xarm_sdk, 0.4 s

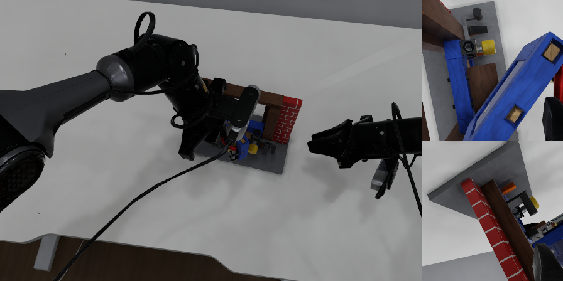R 348 -166 127, 7 80 -60, -80 40 44, 16. L 317 11 162, -8 -35 -94, -96 27 -2, 8. Camera 5 -17 886, 39 5 -92, 13 -99 0
right.set_servo_cartesian([348.0, -165.9, 126.6, 143.8, 42.0, -142.6])
right.set_gripper_position(133)
left.set_servo_cartesian([317.1, 11.5, 161.8, -178.8, -20.7, -105.9])
left.set_gripper_position(72)

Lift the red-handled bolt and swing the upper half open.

right.set_servo_cartesian([348.2, -165.8, 126.6, 143.7, 42.0, -142.7])
right.set_gripper_position(134)
left.set_servo_cartesian([310.7, 39.4, 160.7, -179.9, -19.9, -124.1])
left.set_gripper_position(34)
